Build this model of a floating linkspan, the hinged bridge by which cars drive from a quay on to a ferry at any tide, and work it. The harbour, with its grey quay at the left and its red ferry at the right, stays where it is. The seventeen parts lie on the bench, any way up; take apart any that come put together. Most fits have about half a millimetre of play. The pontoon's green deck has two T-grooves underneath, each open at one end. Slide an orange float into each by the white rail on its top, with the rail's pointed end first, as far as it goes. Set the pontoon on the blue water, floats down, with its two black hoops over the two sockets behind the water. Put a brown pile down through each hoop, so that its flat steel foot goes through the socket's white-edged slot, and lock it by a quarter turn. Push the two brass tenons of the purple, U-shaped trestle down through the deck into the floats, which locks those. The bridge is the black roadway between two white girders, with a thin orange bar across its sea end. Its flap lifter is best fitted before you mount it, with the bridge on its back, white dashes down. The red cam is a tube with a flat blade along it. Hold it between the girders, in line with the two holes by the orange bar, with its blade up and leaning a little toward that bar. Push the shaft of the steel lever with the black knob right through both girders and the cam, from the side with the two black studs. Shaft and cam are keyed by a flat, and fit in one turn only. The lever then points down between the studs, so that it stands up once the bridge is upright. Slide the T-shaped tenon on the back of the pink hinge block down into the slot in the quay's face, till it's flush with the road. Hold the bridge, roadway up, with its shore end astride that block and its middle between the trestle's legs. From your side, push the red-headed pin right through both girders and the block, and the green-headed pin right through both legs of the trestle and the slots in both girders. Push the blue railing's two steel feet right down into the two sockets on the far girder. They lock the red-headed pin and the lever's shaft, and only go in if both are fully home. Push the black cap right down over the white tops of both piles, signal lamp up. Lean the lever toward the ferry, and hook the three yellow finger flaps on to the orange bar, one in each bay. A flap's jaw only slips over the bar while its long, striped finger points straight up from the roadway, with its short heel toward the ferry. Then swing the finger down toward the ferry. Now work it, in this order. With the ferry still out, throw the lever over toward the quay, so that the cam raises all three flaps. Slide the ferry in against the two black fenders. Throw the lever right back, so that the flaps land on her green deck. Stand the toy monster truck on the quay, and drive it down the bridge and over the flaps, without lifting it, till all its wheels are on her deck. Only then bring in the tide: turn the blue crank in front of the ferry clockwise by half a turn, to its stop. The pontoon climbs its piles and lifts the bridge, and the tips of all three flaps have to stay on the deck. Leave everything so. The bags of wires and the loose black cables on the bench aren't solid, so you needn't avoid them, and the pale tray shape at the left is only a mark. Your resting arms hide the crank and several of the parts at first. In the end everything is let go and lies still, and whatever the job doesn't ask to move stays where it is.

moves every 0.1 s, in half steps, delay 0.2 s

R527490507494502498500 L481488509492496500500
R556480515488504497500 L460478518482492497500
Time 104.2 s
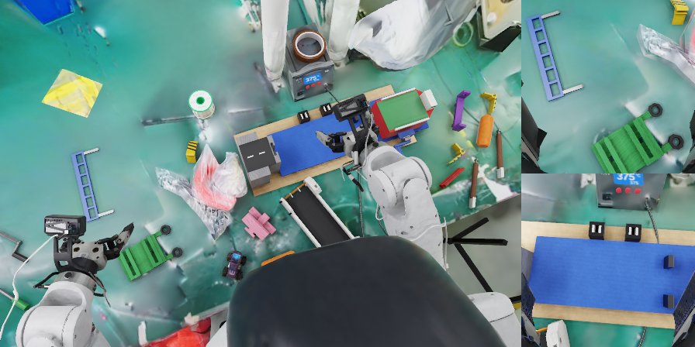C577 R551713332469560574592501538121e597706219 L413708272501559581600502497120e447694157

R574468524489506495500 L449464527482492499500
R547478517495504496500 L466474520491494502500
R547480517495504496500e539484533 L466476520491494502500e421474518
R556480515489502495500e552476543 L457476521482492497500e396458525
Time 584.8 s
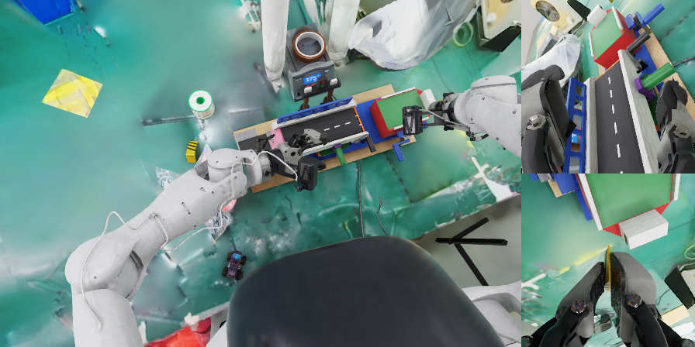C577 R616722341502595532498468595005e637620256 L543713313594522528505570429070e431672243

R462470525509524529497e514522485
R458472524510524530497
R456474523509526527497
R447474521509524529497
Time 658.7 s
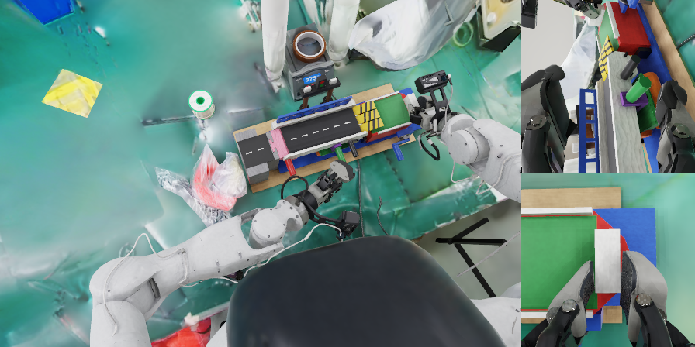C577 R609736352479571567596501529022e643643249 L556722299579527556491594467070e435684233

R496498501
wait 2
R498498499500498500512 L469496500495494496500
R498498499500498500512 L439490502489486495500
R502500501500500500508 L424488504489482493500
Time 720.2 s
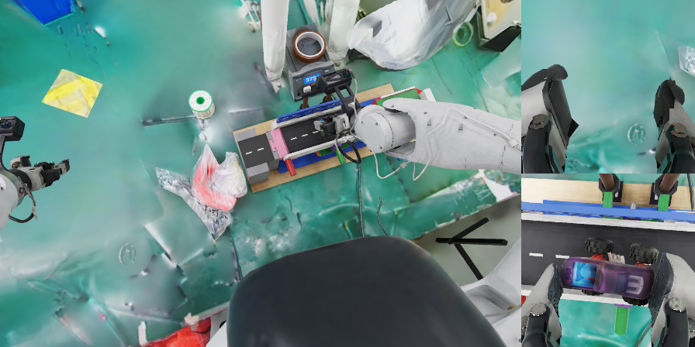C577 R545721336468586541591516538077e619621275 L388693300497587550600500506066e390614194

R421486478
R419488478
R419488478
R429490480
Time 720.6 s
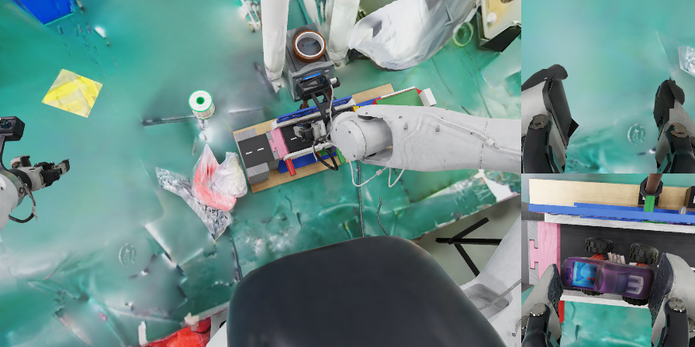C577 R530720331468586541591516538077e612623281 L388693300497587550600500506066e390614194

R429490480
R425492479
R436490485e465516515
R445492489e470514512
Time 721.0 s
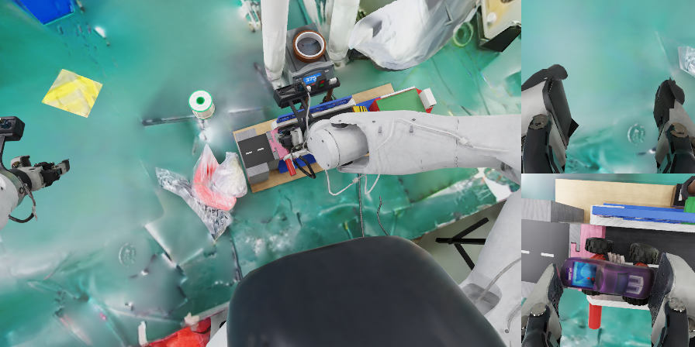C577 R517720327468586540591516539077e604625285 L388693300497587550600500506066e390614194

R450492493
R451490491
R458490493
R466492495
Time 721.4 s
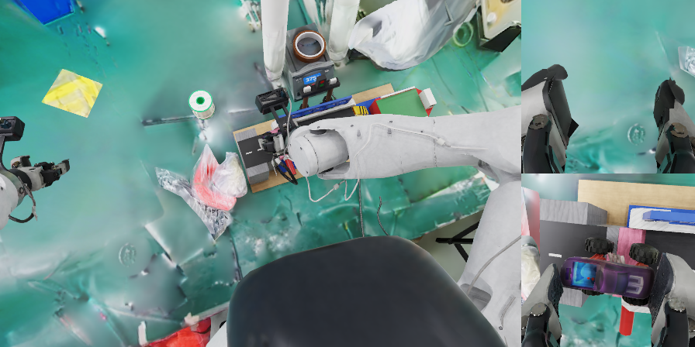C577 R509720324467586540591516539077e598627287 L388693300497587550600500506066e390614194

R476492498
R479494501e479484502
R479496501e476482504
R481496501
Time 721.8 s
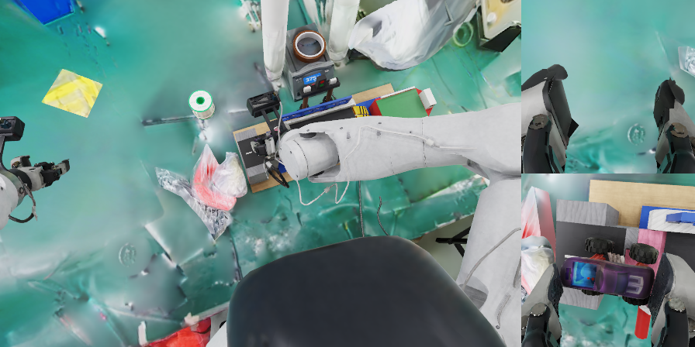C577 R505721323467586540591517539077e594627288 L388693300497587550600500506066e390614194

R481498501
R480500499
R480500499
R485494500e485486500
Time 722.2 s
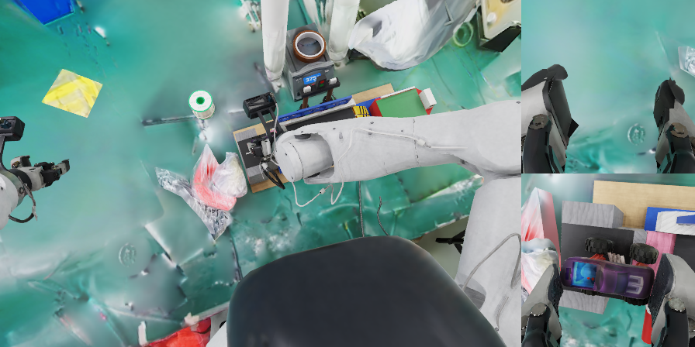C577 R503722322467586540590516540077e591626289 L388693300497587550600500506066e390614194

R489490503e488484499
R490488506
R489490503
R491492502
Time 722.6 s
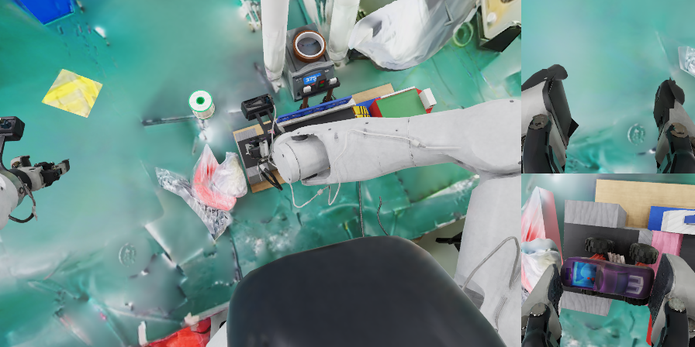C577 R503723322467586540591516539077e589625289 L388693300497587550600500506066e390614194

R493492502
R494494500
R496496501
hold
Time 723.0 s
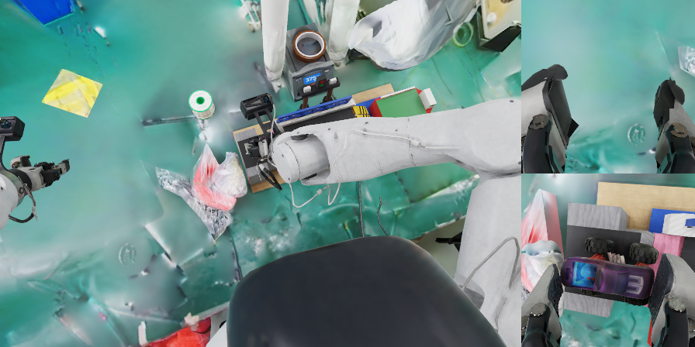C577 R502722322467585541590516540077e589625289 L388693300497587550600500506066e390614194

hold
hold
R499504498502494499500
R498508493506490500500
R502512492504494499500
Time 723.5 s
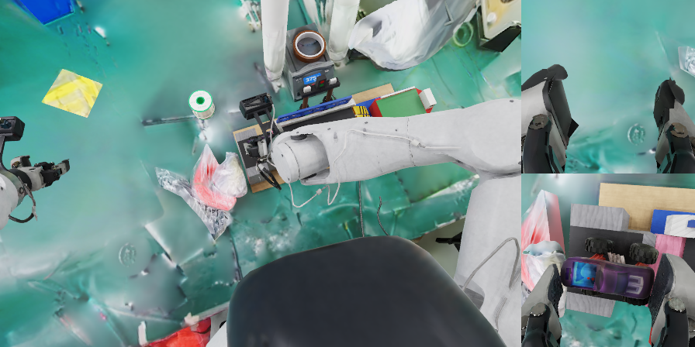C577 R501721323465584541590517541077e589625289 L388693300497587550600500506066e390614194

R504512493
R503510497e492494500
R502506499e492492500
hold
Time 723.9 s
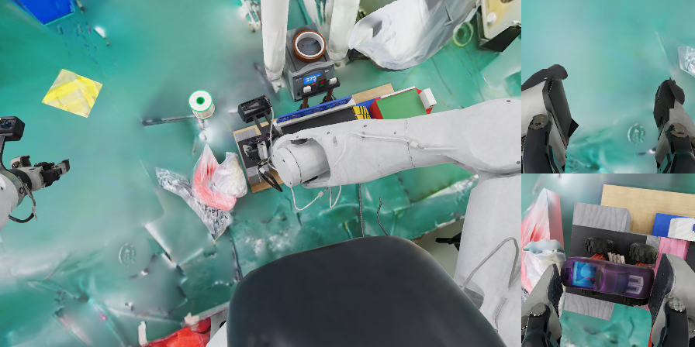C577 R501723322464584542589516544077e589625289 L388693300497587550600500506066e390614194

hold
hold
hold
R502502501500500500514
R500500500500500500510
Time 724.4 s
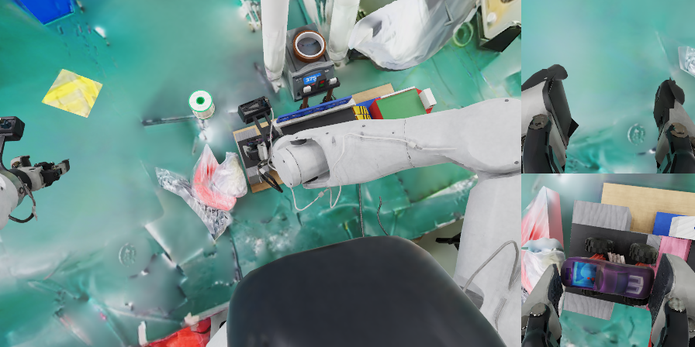C577 R501723322465584542588516544077e588624289 L388693300497587550600500506066e390614194

R500500500500500500506
hold
hold
hold
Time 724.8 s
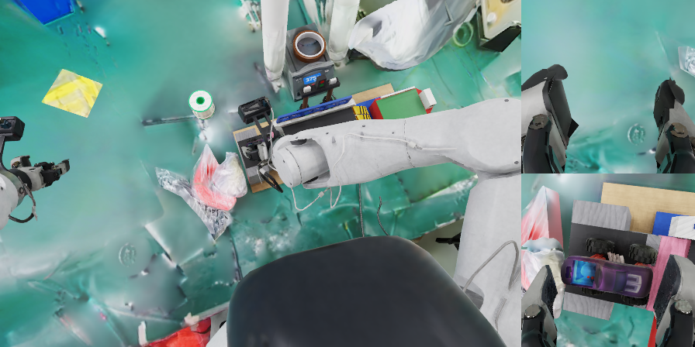C577 R501723322465584542588516544086e589624289 L388693300497587550600500506066e390614194

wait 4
R509480490
R516460479
R539458478498500499493
R555466480496500499493
R553480488497502497495
R554496494495502496485
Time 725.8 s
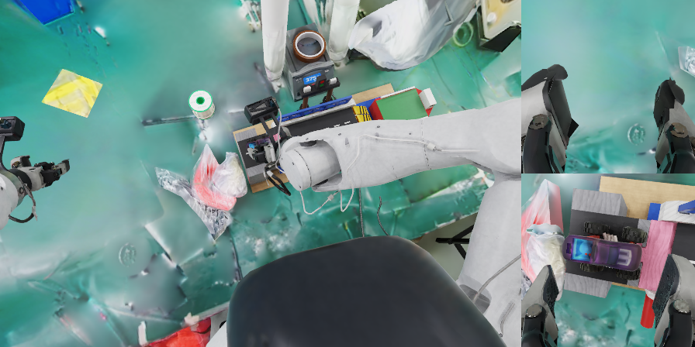C577 R507717319465584541589516544082e594620287 L388693300497587550600500506066e390614194

R565510499493502496486
R576516504491504495491
R548510501495502496500
R548508501497502497486
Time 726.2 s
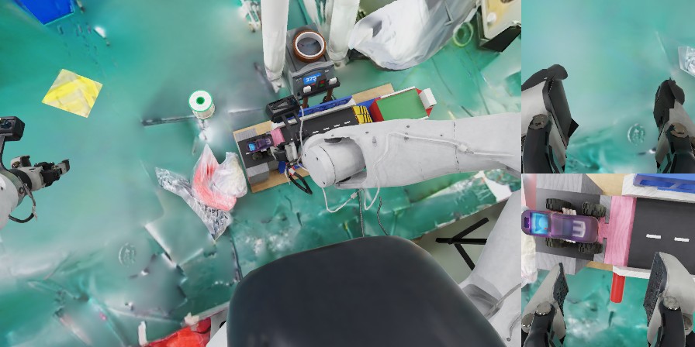C577 R521717318468587537590515541066e604617283 L388693300497587550600500506066e390614194

R558512499493500496486
R576516502491504495491
R549508503
R547510503497502497486
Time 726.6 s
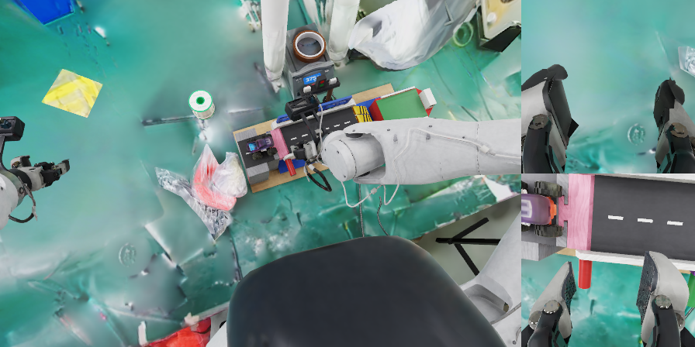C577 R532720319471589534591514539053e611615279 L388693300497587550600500506066e390614194

R558514499495500496486
R574516502493504496491
R548508501494502498500
R547508503495502496490e532512480
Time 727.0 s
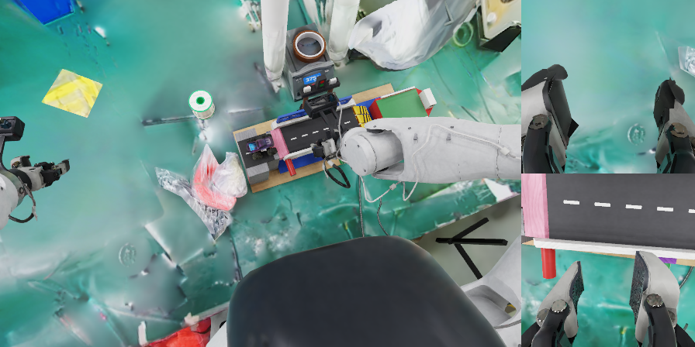C577 R543722319473591531592514538039e617615275 L388693300497587550600500506066e390614194

R561512506493504496490e538514475
R573516507493506496493
R548510505495502496500
R549508503495502496500
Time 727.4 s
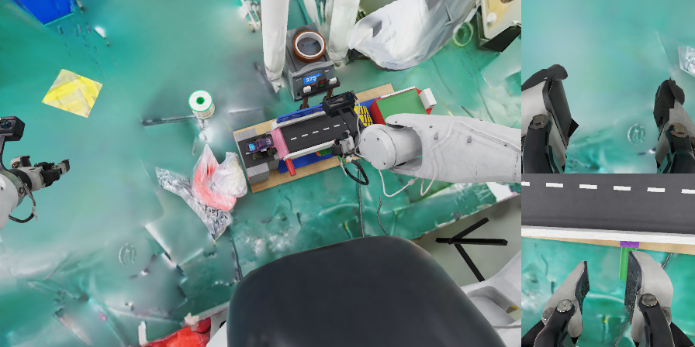C577 R555725320476593528592513536029e623616271 L388693300497587550600500506066e390614194

R561510504495502496500
R571514505495504496500
R548510505e527516478
R538508504496504499500e522516481
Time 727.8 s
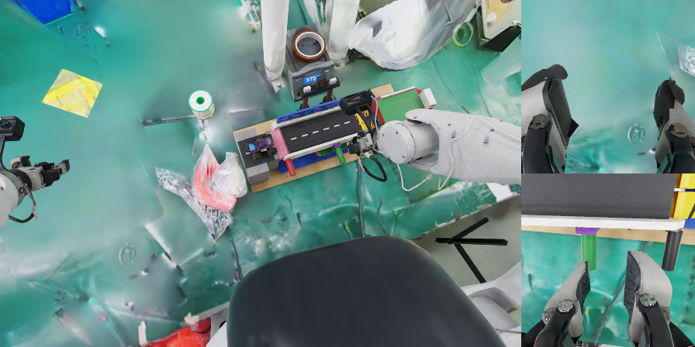C577 R566727320479595524593512534029e627617267 L388693300497587550600500506066e390614194

R534506503
R534506503497502497500
R529506502
R522504502
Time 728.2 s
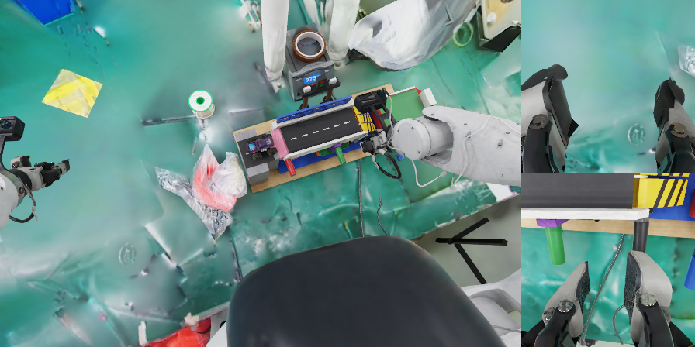C577 R574729321480595522594512532029e631619264 L388693300497587550600500506066e390614194

R518504501498500499500
R516504500
R516502500498502499500
R516502500
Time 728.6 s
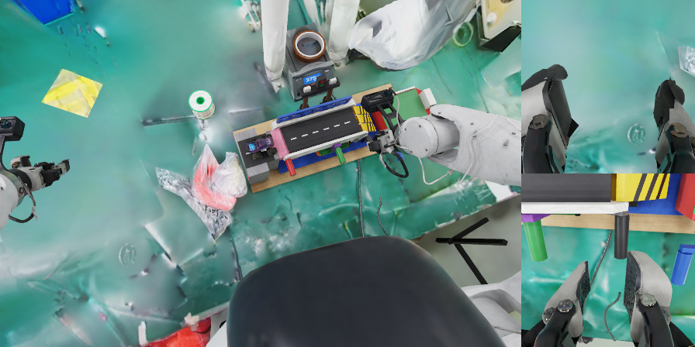C577 R577729321481596522594511532029e632619263 L388693300497587550600500506066e390614194

R514502502498500499500
R510502501
R504502499
hold
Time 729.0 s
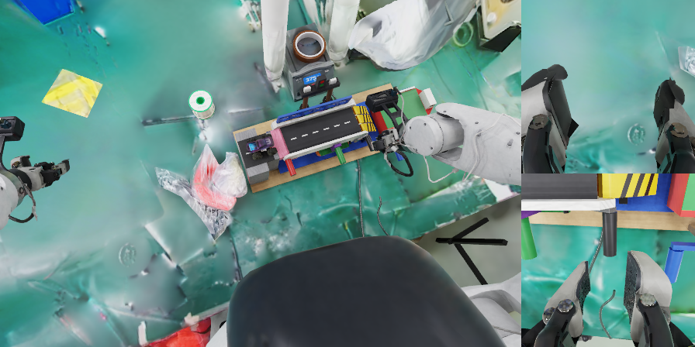C577 R580730322481596521594511532029e633620262 L388693300497587550600500506066e390614194

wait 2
R496520501498502499500
R493534504
R493530502
R495524503
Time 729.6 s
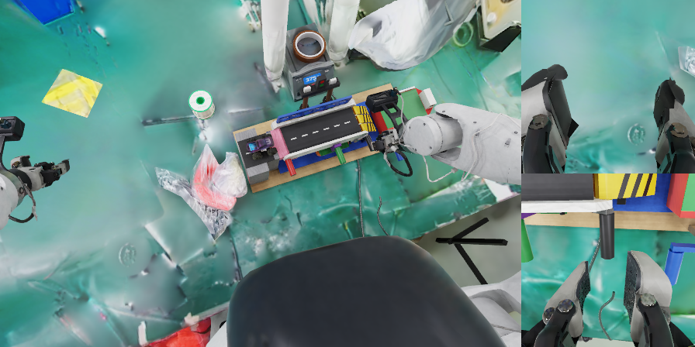C577 R580733322482596520595511531029e632620264 L388693300497587550600500506066e390614194

R493522504
R495518503
R495514503
R495514503
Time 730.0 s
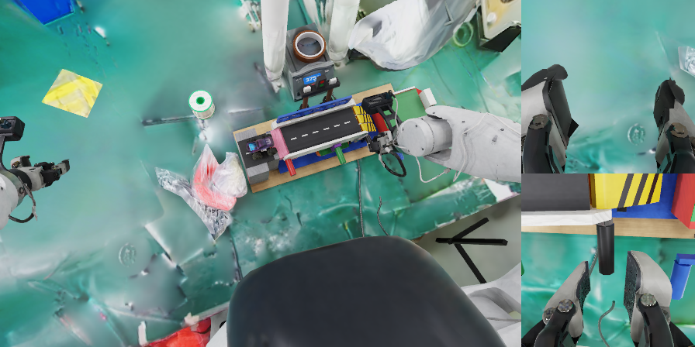C577 R579738322482596520595511531029e629622267 L388693300497587550600500506066e390614194

R495514505
R495514503
R495508503
R496502501
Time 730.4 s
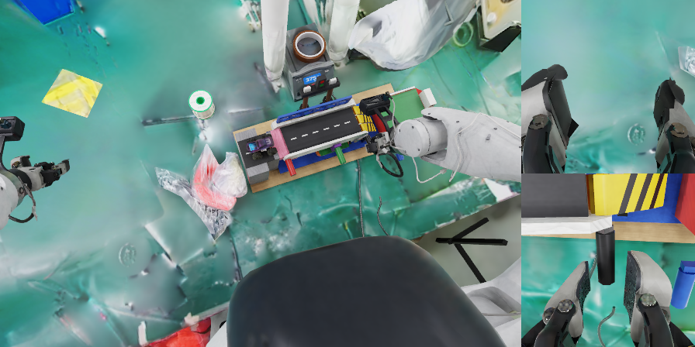C577 R579740323482596520595511531029e628623269 L388693300497587550600500506066e390614194

R498498501500500500495
R498498501500500500495
R498498501500500500490
R498498501500500500490
